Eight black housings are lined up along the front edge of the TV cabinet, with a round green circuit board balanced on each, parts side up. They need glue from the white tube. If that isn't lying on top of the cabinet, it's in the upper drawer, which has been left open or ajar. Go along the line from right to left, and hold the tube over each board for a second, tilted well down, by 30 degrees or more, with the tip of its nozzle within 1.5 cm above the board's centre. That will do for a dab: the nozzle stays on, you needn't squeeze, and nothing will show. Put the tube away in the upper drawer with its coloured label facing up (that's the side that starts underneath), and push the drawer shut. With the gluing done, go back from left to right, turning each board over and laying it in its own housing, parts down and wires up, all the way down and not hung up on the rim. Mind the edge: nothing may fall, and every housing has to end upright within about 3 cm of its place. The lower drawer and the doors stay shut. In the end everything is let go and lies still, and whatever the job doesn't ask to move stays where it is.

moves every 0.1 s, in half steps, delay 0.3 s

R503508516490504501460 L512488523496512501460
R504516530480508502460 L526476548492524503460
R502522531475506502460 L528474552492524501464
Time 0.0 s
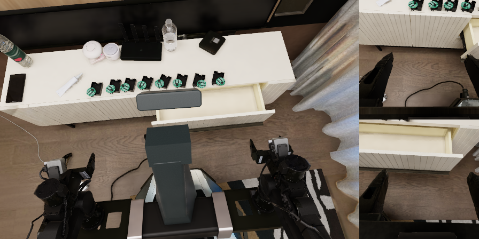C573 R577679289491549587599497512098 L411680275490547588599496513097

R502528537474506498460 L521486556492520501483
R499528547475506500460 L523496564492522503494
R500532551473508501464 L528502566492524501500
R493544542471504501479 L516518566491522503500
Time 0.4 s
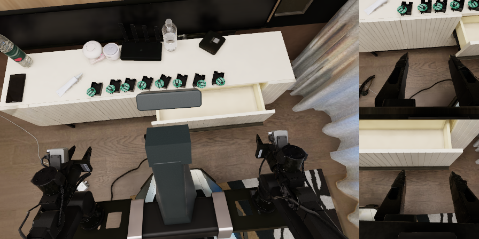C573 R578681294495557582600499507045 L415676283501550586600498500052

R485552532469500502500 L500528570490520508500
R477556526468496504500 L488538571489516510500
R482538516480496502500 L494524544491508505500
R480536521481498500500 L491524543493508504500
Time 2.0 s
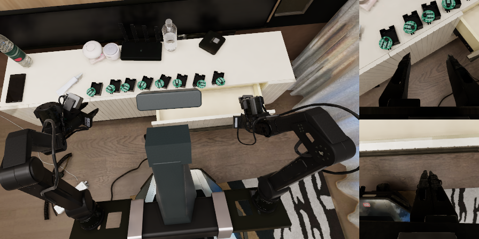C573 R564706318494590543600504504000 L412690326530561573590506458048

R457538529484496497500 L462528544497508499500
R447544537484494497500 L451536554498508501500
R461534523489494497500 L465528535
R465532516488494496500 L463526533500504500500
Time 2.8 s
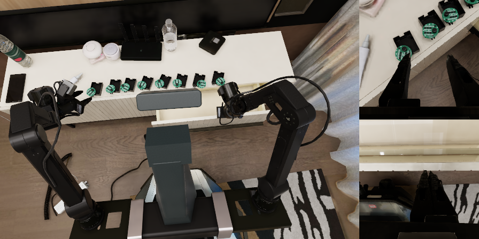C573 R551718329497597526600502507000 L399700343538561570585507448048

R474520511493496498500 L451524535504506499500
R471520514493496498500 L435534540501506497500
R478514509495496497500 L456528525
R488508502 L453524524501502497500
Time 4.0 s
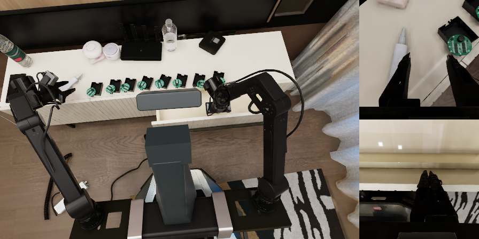C573 R542725335499598517600499510000 L374712360548557567578507438048

L475508506
L478508505
L480510502501500497500
L482508502
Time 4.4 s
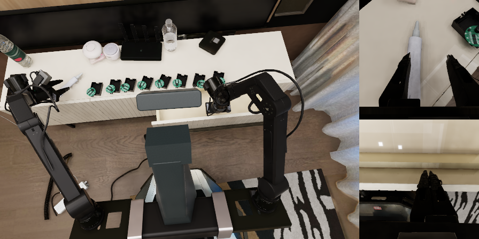C573 R541725335499598517600499510000 L365714362550555567576509436048

L481508500
L482508502500502500500
L484508501
L487508500
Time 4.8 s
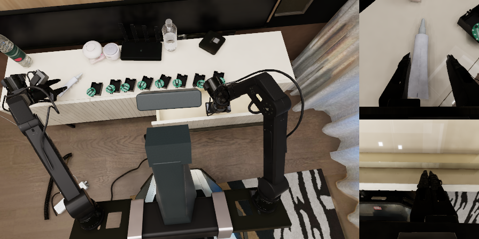C573 R541725335499598517600499510000 L362715363551553567576509436048

L493506498
L497504499
L499504498
L499504496
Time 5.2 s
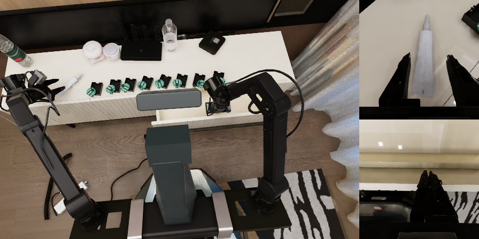C573 R541725335499598517600499510000 L360715364552553567575510435048

L499504496
L499504498
hold
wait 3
R500522500 L502516506
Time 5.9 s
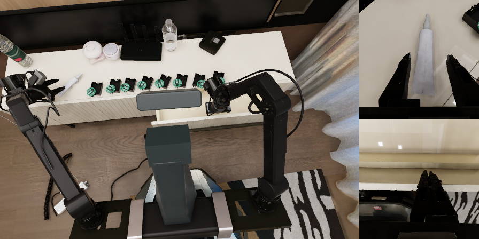C573 R541725335499598517600499510000 L359716364552553567575509435048

R500542500 L504532511
R501558497 L505544515
R505564490 L510546518
R508548480 L510536518502502499500
R509530470 L507528515
R510514459 L503514509
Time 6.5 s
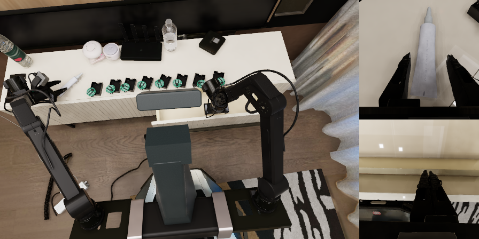C573 R540731336498598519599500510000 L359721365552553567576508435048

R507506458 L504504505
R509504438 L501498504501502502464
R510506417493498498500 L501500504501502502464
R510508410489496497500 L503478503502500499477
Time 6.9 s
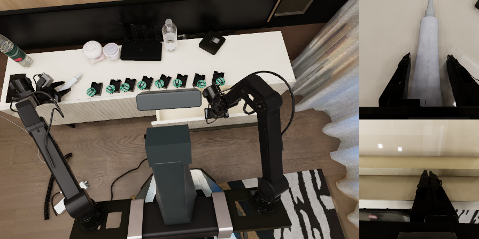C573 R541735332499598520600499509000 L360726367552553567575508435048

R510508417489496497500 L503460501500500500481
R506488456491498499500 L513428502497500499481
R503466491494498500500 L523402505497498497482
R509456516504494505540 L546422504496494493490
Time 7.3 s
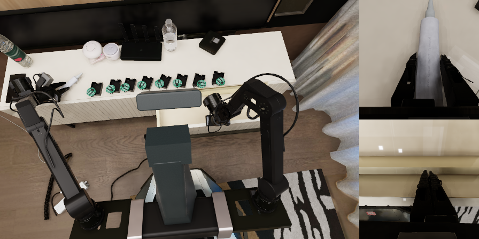C573 R542735322499598521600499508000 L360725367553553566575508435031

R514456531516490510540 L565456500490492489490
R524458534520492510540 L580486493484492484490
R523472520513498506522 L561498494487496487490
R525478519515496506509 L558492496491496490490
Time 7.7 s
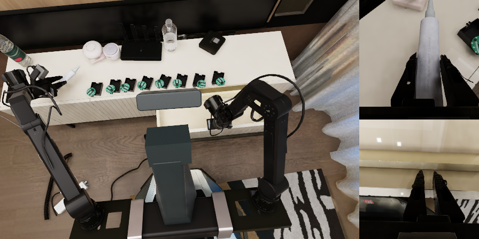C573 R543731319497598519599500514020 L366711367552553567578503437031

R528480522518490509500 L565490498487492487490
R535480524520490510500 L580488495485492486490
R529484518515496506500 L563490498491496490490
R530484515515496506500 L560490497491496490490
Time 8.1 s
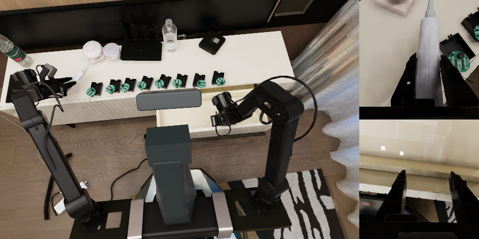C573 R546726323490595528598504521052 L377711366554555564581488442031

R530480520516492510500 L565492498487492487490
R537478524520492508500 L580490495486492484490
R530482520515496506500 L562490496492498490490
R530484515515496506500 L558490496492496490490
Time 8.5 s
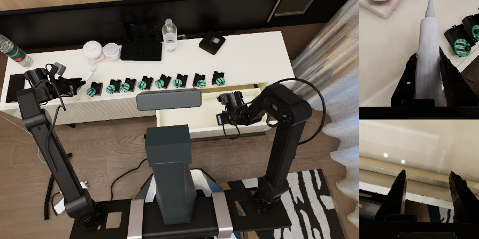C573 R550723327482591536595508529052 L389710365555556562583476449031

R530482520517492507500 L565492498487492487490
R537480522520492508500 L581490496487494485490
R531486517515496506500 L563490498492498490490
R533486517514496504500 L558490498491496490490
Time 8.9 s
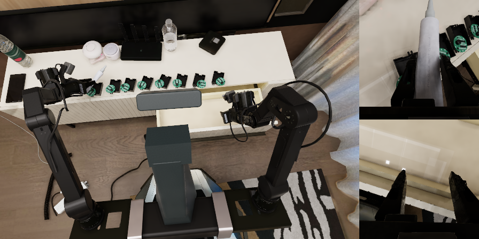C573 R554720330474586544593510537052 L401710364556557560583464457031

R531484517517490507500 L566492495487492487490
R537480522520490508500 L583488496486492484490
R532490515512496504500 L560490497492496490490
R532492515512496504500 L556490496492496490490
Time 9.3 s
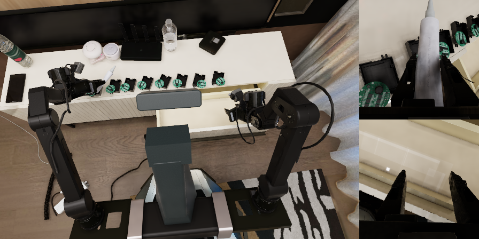C573 R558716334465579551589511545052 L413709364558557558581453466031

R530488515515490506500 L565490498487492487490
R538486519517490507500 L581488496487494485490
R532492515512496504500 L562488496492498490490
R535494516512496504500 L558490496492496490490
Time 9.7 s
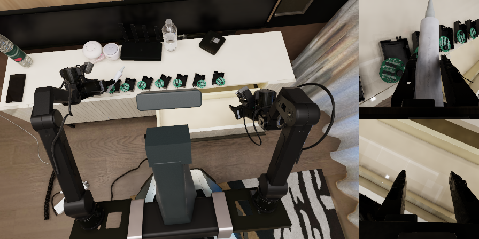C573 R562712337457570556585510552052 L425709363560557557578443475031

R531488517515490508500 L565492498487492487490
R539488521517492507500 L581488496486494484490
R533492517512496504500 L560488497492496488490
R532494515512494504500 L558490498492496490490
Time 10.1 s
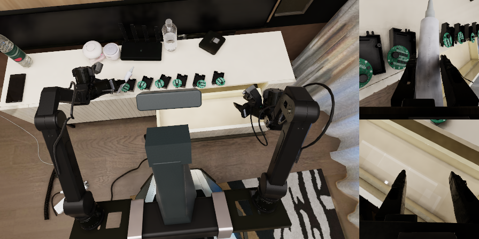C573 R566710340449562559580509560052 L438708362561557555574434485031

R531488517515490508500 L566490497489492487490
R537486522519490506500 L583488496488492483490
R530494515512496504500 L559492495492496488490
R530496513512496504500 L558496496491496490490
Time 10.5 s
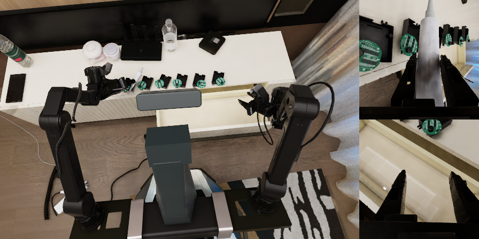C573 R571707343441553561575507566052 L450707361564556553568427496031

R528490514513492506500 L565496498487492487490
R533490518515490506500 L582492494486494484490
R528494514510494505500 L560490497492498488490
R519502506 L557490500492496490490
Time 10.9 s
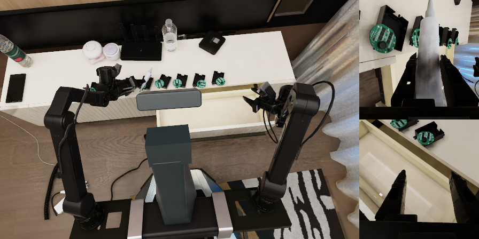C573 R575704346435543562570503571052 L461706360565555552561421507031

R511504501 L566492501489490487490
R506502500 L583490496486492484490
R504500501 L563492494492498488490
R504502499 L558492498492496490490
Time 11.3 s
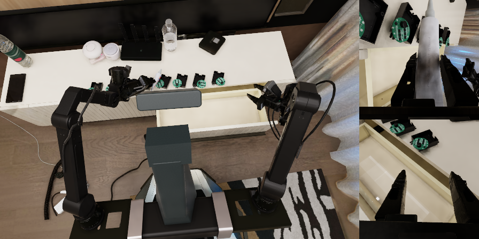C573 R578702348431538562567501574052 L473705359567554551553417518031

R504502499 L565492500487492487490
R504502499 L582488498488492483490
L562492496492496488490
L558494498492496488490
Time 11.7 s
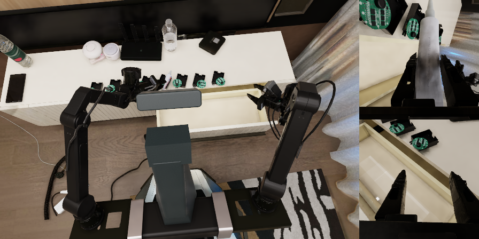C573 R578702348431538562567501574052 L485705358569552550544415528031

L567492499487492485490
L579488497486492484490
L561490494492496490490
L558494496491494490490
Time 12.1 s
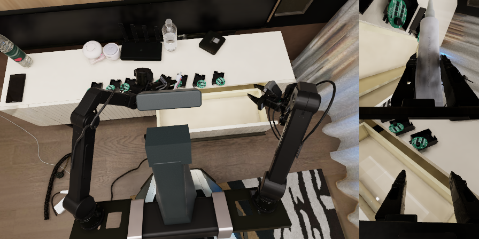C573 R579702348431538562567501574052 L498704358572550549534414538031

L566492497487492485490
L581488496488492483490
L561490494492496488490
L559494495490496489490
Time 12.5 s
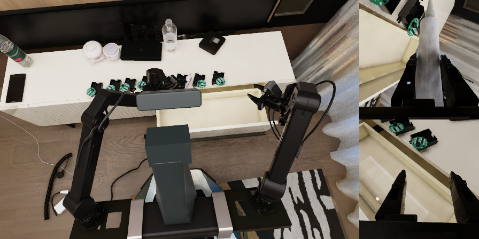C573 R579702348431538562567501574052 L509704357573548549524415548031

L567492499487492487490
L578486500489490485490
L561488493492496488490
L551492496492496490490
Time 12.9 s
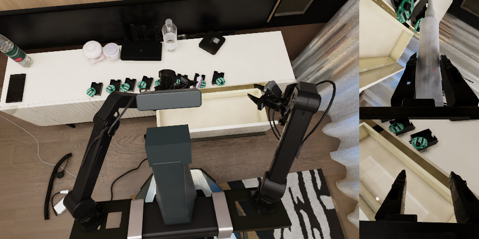C573 R579702348431537562567501574052 L522703356574546549513418556031

L544492500492494490490
L543490503495494491490
L543490496495498491490
L533492498496498493490
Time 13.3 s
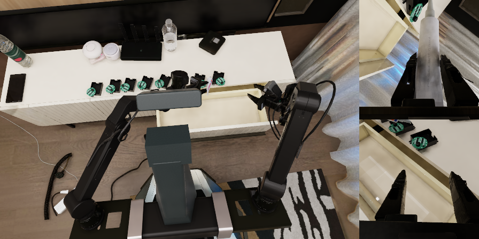C573 R579702348431537562567501574052 L533702355576544549504423563031

L519492500
L515496499499498498490
L515498499497498497490
L517498501
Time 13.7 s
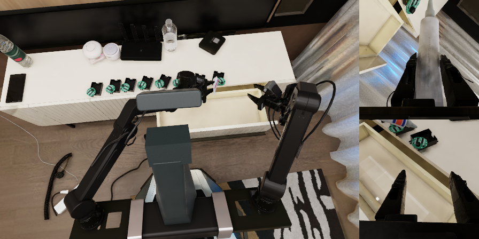C573 R579702348431537562567501574052 L539702355577542549499425566031

L518502498499498496490
L518502498499498496490
L516502499499500496490
L511496501
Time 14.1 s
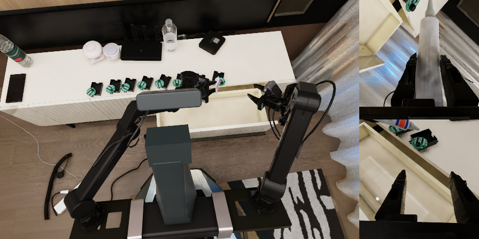C573 R579702348431537562567501574052 L542702355576542549496426568031

L504494501
L503492501
L503492501
L502492499
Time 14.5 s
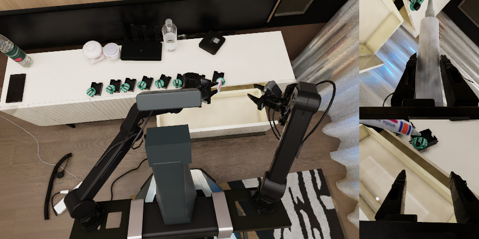C573 R579702348431537562567501574052 L544704355577541549495428569031

L502494499
L502494499
L501494502
L501496502
L501496502
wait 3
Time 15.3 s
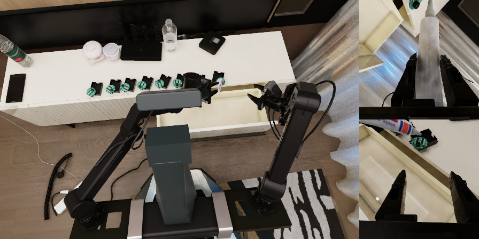C573 R579702348431537562567501574052 L544703355577541549495427568031

L499506498496500501490
L499510496494502500490
L501514496491504499490
L499518496491504499490
L497514499
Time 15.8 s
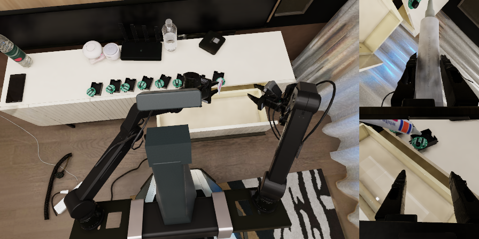C573 R579702348431537562567501574052 L544703355577541549495428569031

L496514501
L498510501
L498508501
L498506501
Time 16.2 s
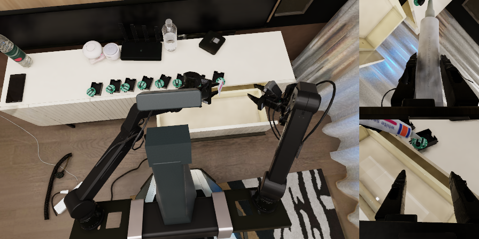C573 R579702348431537562567501574052 L545704354578542546496431572031

L498506501
L498506501
L499504503
hold
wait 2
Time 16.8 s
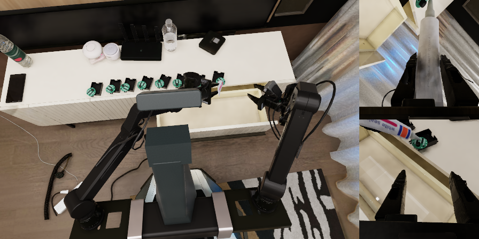C573 R579702348431537562567501574052 L544705354578543545496431572031

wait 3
L493486498502506506490
L487472498502512512490
L460472499503516516490
L437472502507516515490
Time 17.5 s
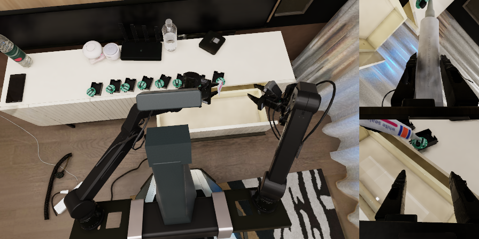C573 R579702348431537562567501574052 L544705353578543545497431573031

L422486500505514515490
L429500494501514516490
L444504489501512515490
L468500492501506508490
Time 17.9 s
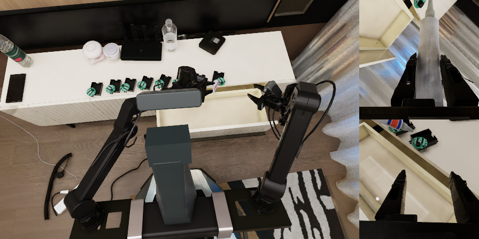C573 R579702348431537562567501574052 L537701353578550538511429570031

L475500494502506506490
L475500494502508506490
L472502497501506508490
L472500499500506506490
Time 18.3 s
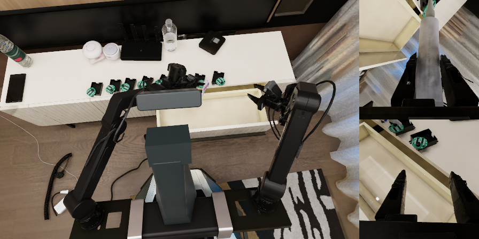C573 R579702348431537562567501574052 L527702352576556533522430568031

L480498498501504504490
L489504497502504506490
L493510498502506506490
L497516499502506506490
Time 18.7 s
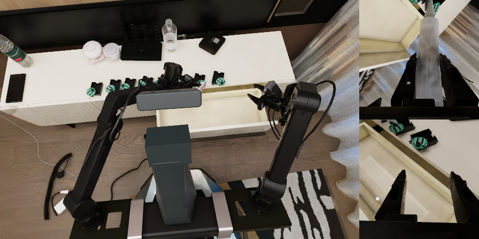C573 R579702348431537562567501574052 L523702351576558530527431567031

L497516503502504506490
L498512501
L500506500
hold
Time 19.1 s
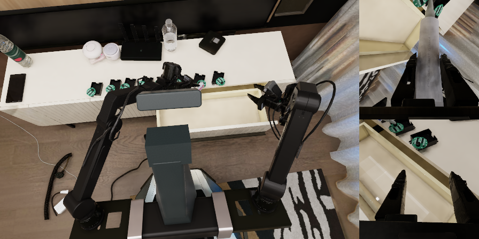C573 R579702348431537562567501574052 L521704351575560528532431565031

hold
hold
hold
hold
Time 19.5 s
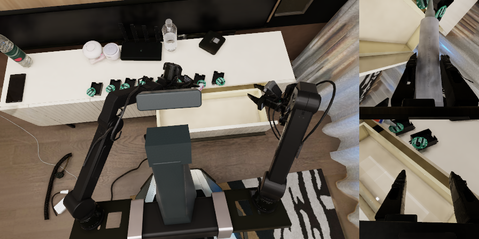C573 R579702348431537562567501574052 L521705350574561527533432565031

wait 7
L490484501499504504490
L482470502499508509490
L457470510501508510490
L434478516503506509490
L437490514500502506490
L437496508498504507490
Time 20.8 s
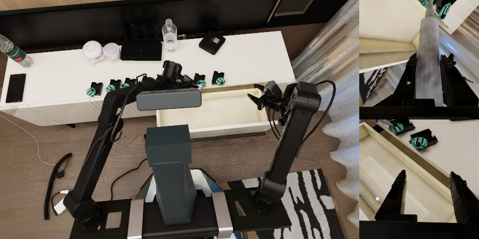C573 R579702348431537562567501574052 L519703349572565522540434564031

L435500502499508509490
L434498503499506509490
L452496507500502506490
L464496506499502504490
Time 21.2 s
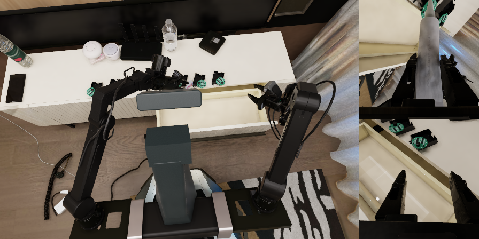C573 R579702348431537562567501574052 L507701352570569521546435561031

L466498501499504504490
L467496502499504504490
L468494506
L478496503499502503490
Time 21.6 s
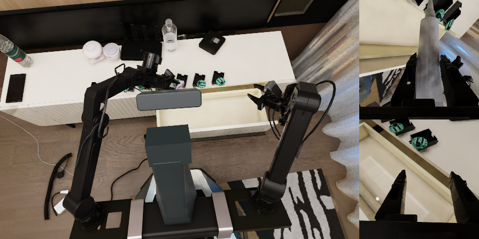C573 R579702348431537562567501574052 L498701352567572518551438560031

L485496501
L492504503
L494510502501502502490
L494514502501504504490
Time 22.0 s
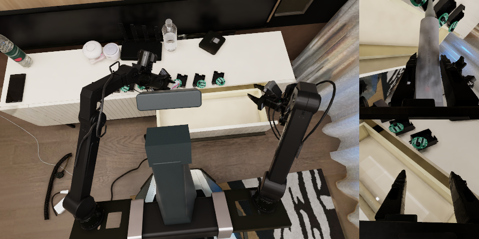C573 R579702348431537562567501574052 L493701353565574517554440559031

L496518501
L496516501499502503490
L496510499
L498504501
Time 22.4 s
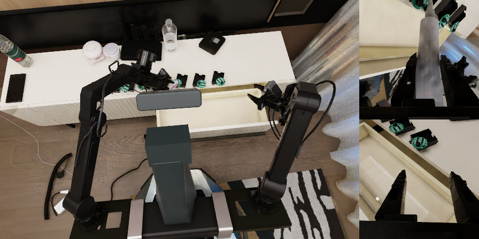C573 R579702348431537562567501574052 L492702353564575516556440557031

hold
hold
hold
hold
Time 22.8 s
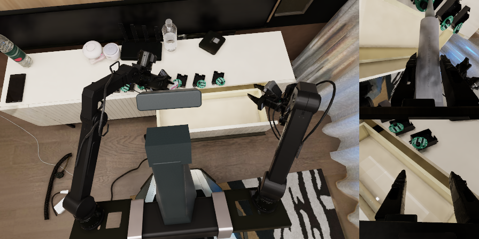C573 R579702348431537562567501574052 L492704353564575515557441557031

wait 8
L496484501499500504490
L494470500499500509490
L473470501501500508490
L455480498503502508490
L439492495499502511490
L437498495497500511490
L450498495499502509490
